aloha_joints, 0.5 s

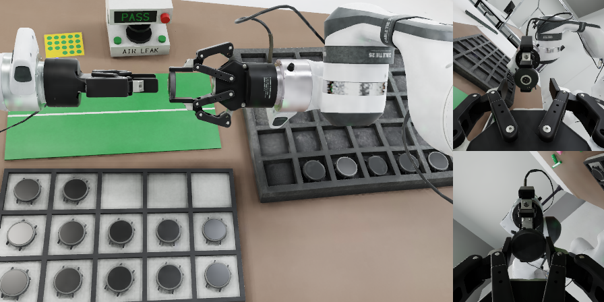R joints 8 12 4 -125 96 98 -2, 500 -33 230, -6 100 -1, -71 -5 -71, 46. L joints -19 7 -3 -130 -107 106 94, 497 2 236, 7 -100 0, -71 -5 70, 70. Camera 3 -1 858, 51 -15 -85, -4 -99 15
[-0.338, 0.129, -0.061, -2.264, -1.862, 1.848, 1.639, 0.80, 0.138, 0.209, 0.067, -2.183, 1.676, 1.703, -0.036, 0.53]

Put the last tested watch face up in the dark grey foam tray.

[-0.352, -0.048, -0.058, -2.305, -1.482, 2.119, 1.359, 0.69, 0.112, 0.041, 0.009, -2.238, 1.339, 1.858, 0.135, 0.07]
